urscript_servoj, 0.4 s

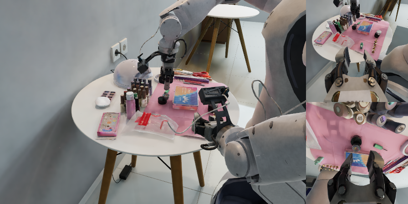R joints 19 -75 -38 -81 39 30 62, 455 -78 76, 3 0 -100, 39 -92 1, 41. L joints 84 7 -22 -132 45 1 34, 258 184 124, 55 -79 -26, -82 -57 0, 42. Camera 183 820 554, 30 -81 -51, -94 -35 1
servoj([0.3237, -1.3109, -0.6622, -1.4120, 0.6765, 0.5163, 1.0738]) # right
rq_move(172) # right
servoj([1.4635, 0.1231, -0.3814, -2.3032, 0.7794, 0.0141, 0.5888]) # left
rq_move(171) # left

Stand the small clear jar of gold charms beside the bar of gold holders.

servoj([0.3074, -1.2975, -0.6227, -1.4477, 0.7428, 0.6822, 0.9995]) # right
rq_move(170) # right
rq_move(170) # left
